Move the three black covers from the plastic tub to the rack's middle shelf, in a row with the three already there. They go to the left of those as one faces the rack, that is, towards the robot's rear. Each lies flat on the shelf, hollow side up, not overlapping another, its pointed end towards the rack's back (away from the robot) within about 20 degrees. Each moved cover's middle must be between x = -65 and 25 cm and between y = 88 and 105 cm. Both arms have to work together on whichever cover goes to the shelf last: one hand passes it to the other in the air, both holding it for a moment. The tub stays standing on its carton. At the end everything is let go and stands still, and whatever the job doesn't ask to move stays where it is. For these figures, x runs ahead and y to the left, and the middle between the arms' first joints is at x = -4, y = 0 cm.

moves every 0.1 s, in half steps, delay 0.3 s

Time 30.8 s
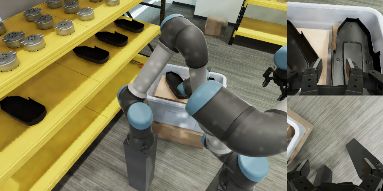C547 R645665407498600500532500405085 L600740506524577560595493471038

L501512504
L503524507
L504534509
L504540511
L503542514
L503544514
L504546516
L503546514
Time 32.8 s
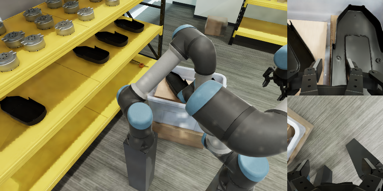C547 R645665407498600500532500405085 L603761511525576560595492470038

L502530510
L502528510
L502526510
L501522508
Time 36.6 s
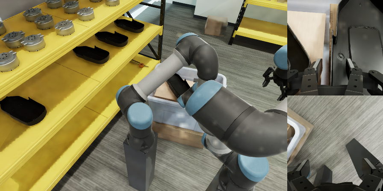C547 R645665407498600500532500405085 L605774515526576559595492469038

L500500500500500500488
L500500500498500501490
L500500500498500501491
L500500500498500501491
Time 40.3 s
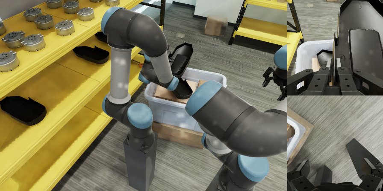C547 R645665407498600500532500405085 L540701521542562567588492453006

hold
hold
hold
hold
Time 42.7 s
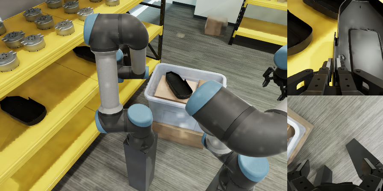C547 R645665407498600500532500405085 L449707536489561578598492519006

L290520423502456499494
L241526383500444500494
L302520405500456500494
L260526360500446500494
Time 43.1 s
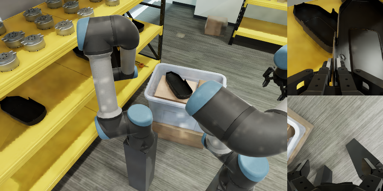C547 R645665407498600500532500405085 L420709527474561575592492539006

L317520389501458502494
L283524346501450502494
L336518378501462502494
L310524340501454502494
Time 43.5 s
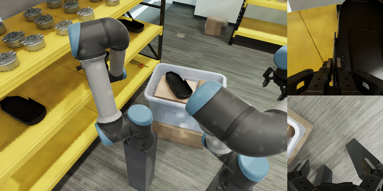C547 R645665407498600500532500405085 L394712514459561568582492557006

L302526310500450500494
L341522342500458500494
L341524325502456499494
L359524328502460499494
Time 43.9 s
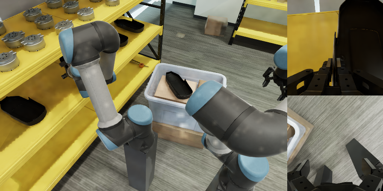C547 R645665407498600500532500405085 L372714497447561559570492571006

L375522339503462501494
L401518367501470502494
L435512410501480502494
L461508447500488500494
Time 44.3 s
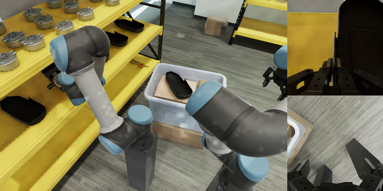C547 R645665407498600500532500405085 L353717476438561549557492582006

L478504472500494500494
L488502487
L493502494
L495502498
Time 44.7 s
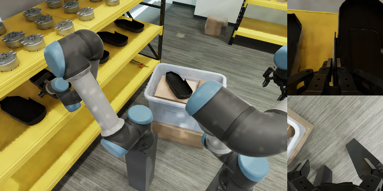C547 R645665407498600500532500405085 L346718465434561544550492586006

hold
hold
hold
hold
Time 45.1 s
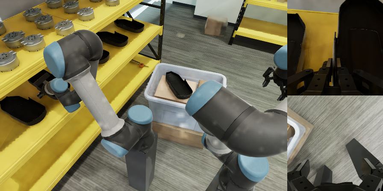C547 R645665407498600500532500405085 L345719465433561543549492587006

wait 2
R502500506
R508498520500492500500
R518494544500484500500
R531492578500474500500
R542494615503462501500
R551500652503452501500
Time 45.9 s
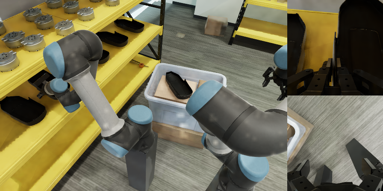C547 R646665409498600500534500406085 L345719465433561543549492587006

R551512691503442501500
R547528729503434501500
R536552764503426503500
R522548713503442501500
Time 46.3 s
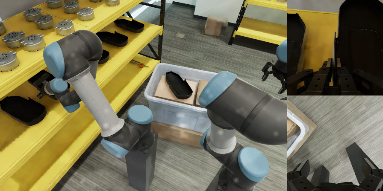C547 R651664422498600500548501412085 L345719465433561543549492587006

R505572735503438503500
R482600755503432503500
R480586707503446501500
R457618735503438501500
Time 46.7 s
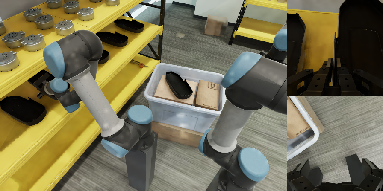C547 R655670450497600500570502429085 L345719465433561543549492587006

R462592673503454501500
R436626705503444501500
R404664731503436503500
R415640690503446503500
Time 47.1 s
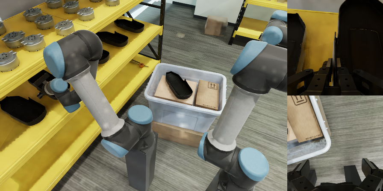C547 R652681477496600500585503448085 L345719465434561543549492587006

R383676707501438504500
R407634650501454502500
R378670662501448502500
R404632619501460502500
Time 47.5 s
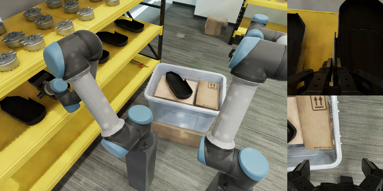C547 R643698501495600500595505469085 L345719465434561543549492587006

R371670634503452501500
R342700637503446503500
R366668610503456503500
R344690606503452503500
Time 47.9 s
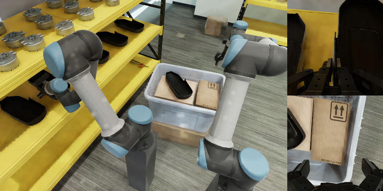C547 R630716518494600499599505488085 L345719465433561543549492587006

R337698592501450504500
R371656570501462502500
R364662559501460502500
R372652547501464502500
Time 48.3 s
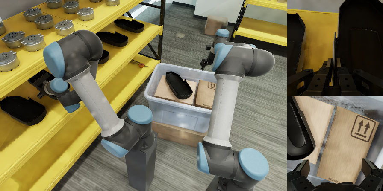C547 R613738532493600498599507508085 L345719465433561543549492587006

R381640537503468501500
R404612528503474501500
R434576518501482502500
R461546509500490500500
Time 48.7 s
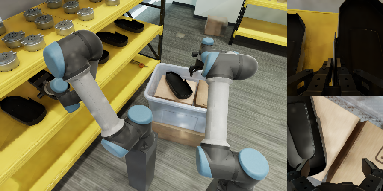C547 R597757539493600497597507524085 L345719465433561543549492587006

R479526506
R489514504
R494508502
R496504501
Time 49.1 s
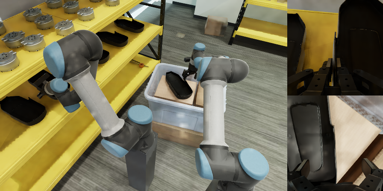C547 R589766541493600497595508531085 L345719465433561543549492587006

hold
hold
hold
hold
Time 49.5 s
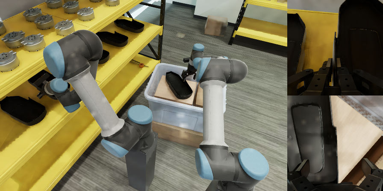C547 R589766541493600497595507531085 L345719465433561543549492587006

hold
R500512500500500500460 L496508501498500494494
R500524500501498502460 L494514502494500490494
R500534500501498502460 L491520506491500484494
R498540501 L487524505488500481494
R500534500500498500470 L489518504491500484494
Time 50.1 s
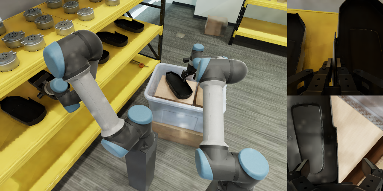C547 R588767541493600497595507532085 L345719465434562543549492587006

R501534502500500500486 L489518504491498484494
R501532502500500500495 L489518504492498486494
R501532502502500499495 L489518504492498486494
R499530503 L489518504493500488494
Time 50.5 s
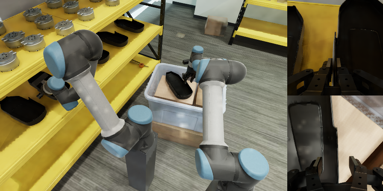C547 R588772541493600497594508532045 L344722465439568540549492587006

R499528503 L490516502493500488494
R498526501 L490516502494500490494
R498524501 L492514501496500491494
R500522500500498500500 L494512500497500493494
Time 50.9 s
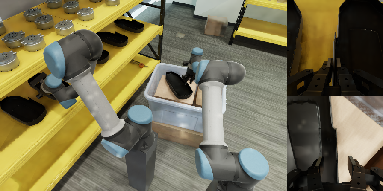C547 R588775541493600498594507533040 L343725466443573538548493587006

R500520500 L496512500
R501518502 L496514500
R501516502 L497516499
R499514503 L497516499
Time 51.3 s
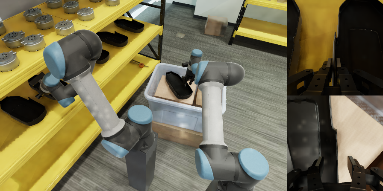C547 R588778541493600498594507533040 L342726466445576536548493588006

R499512503 L497516499
R499512503 L497514499
R501510502 L497512499
R500510500 L497512499
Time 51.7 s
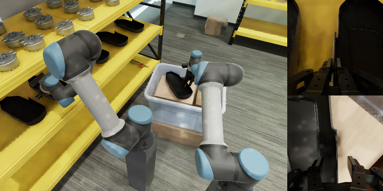C547 R588780541493600497594507533040 L342727466446576536548492588006

R500510500 L497512499
R500508500 L497512499
R500508500 L497510499
R500508500 L497510499
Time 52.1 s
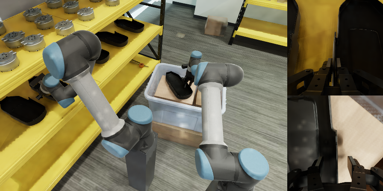C547 R588781541493600497594507533040 L342728466446576536548492588006

R500510500 L497510499
R501510502 L497510499
R499508503 L497510499
R499508503 L497510499
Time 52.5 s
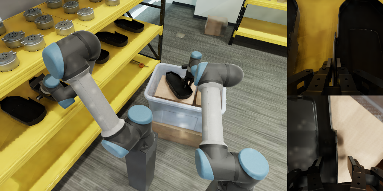C547 R588782541493600497594507533040 L342729466446576536548492588006

R499508503 L497510499
R501506502 L497510499
R500504500 L497508499
L497508499
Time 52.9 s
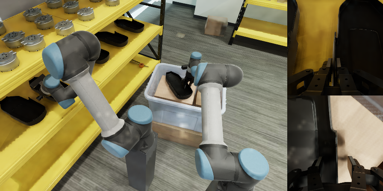C547 R588783541493600497594507533040 L342730466446576536548492588006

L497506499
L499506498
L499506498
L499504498
L499504498
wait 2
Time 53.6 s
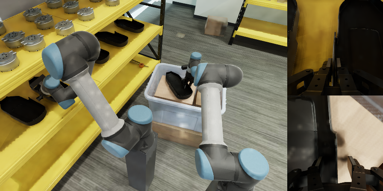C547 R588784541493600498594507533040 L342731467446576536548492588006

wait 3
R501498502501500502460 L502502499497500499532
R501498502501500502460 L502502499497500499532
R501498502500500500460 L502502499497500499532
L502502499499500498532
R501498502500500500475 L502500499500500500519
R501500502500500500487
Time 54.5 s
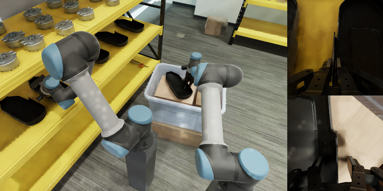C547 R588784541493600498594508533025 L342731466446576536548492588019

R500500500500500500487
R500500500500500500488
hold
hold
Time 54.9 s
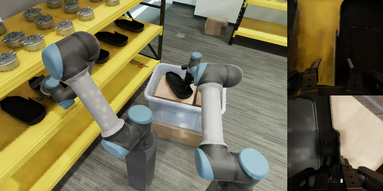C547 R588784541493600498594508534011 L342731466446576536547492588038

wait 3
R500486500 L509480496501500502500
R500472500 L520464490502500506500
R500444500 L541432479508500514500
R500420500500500500493 L559408470512500523500
R501390502500500500494 L573398462518500534500
R501370502500500500494 L580396457523500540500
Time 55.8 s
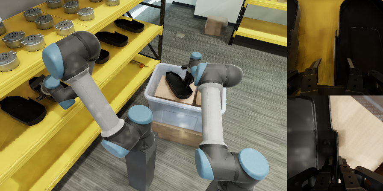C547 R588782541493600497594508534006 L343729465445575536548493588038

R501358502 L583400455525500546500
R503350501 L583402455527500550500
R503382501 L564426466520500539500
R503416501 L544448476515500526500
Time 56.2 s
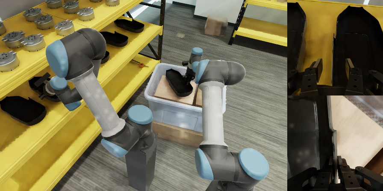C547 R588770541493600497594508534006 L352717461435564542549493587038

R501448502 L526470485509500516500
R501470502 L512486493503500507500
R501484502 L505494496
R501494502
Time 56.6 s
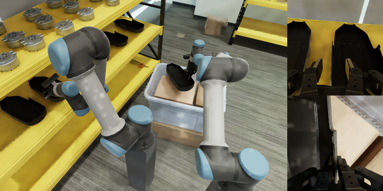C547 R588757541493600497594508534006 L359708457427550546550493586038

hold
R501506502
R501508502
R501508502
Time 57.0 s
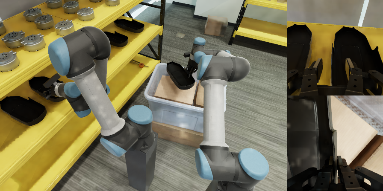C547 R588754541493600497594508534006 L360708457426548547550493586038

R500508500
R500508500
R499508498
R499506498
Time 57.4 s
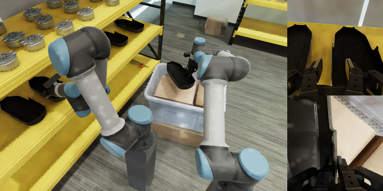C547 R588754541493600498594508534006 L360708457426548546550494586038

R499504498
hold
hold
hold
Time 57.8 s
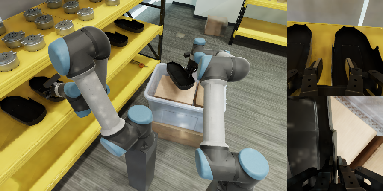C547 R588755541493600498594508534006 L360708457426549546550494586038

hold
R494478485503508501494
R488456470505518502494
R476420447510532504494
R469390428516544507494
R463366414518552508494
R459354404521556509494
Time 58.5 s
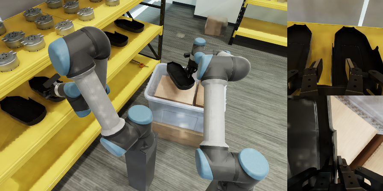C547 R587753539492600499595508530006 L360708457426549546550493586038

R467384423517544506494
R466382421517546506494
R464378417517548506494
R461366410518552508494
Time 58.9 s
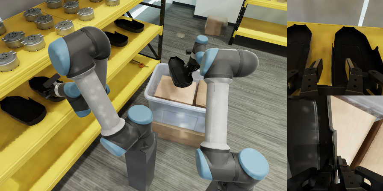C547 R583738529490599508599509509006 L360708457426548546550493586038

R458354402521556509494
R467384423516544507494
R466382421516546507494
R467380418518548508494
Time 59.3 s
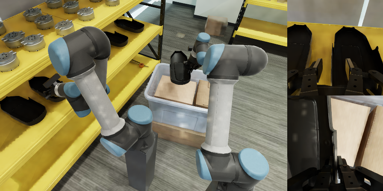C547 R579724520490598517599512490006 L360708457426548546550493586038

R474404435513538506494
R481428452510528504494
R488456470507516501494
R493476483504508500494
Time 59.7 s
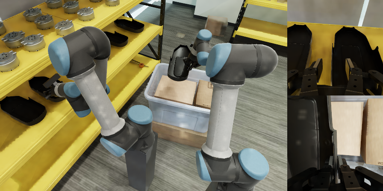C547 R575710511491596525595516472006 L360708457426548546550493586038

R496486491
R498490494
R499494496
R499496498
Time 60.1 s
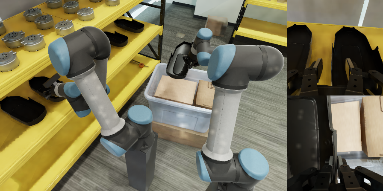C547 R574706507492596528592517466006 L360708457426548546550493586038

hold
hold
hold
hold
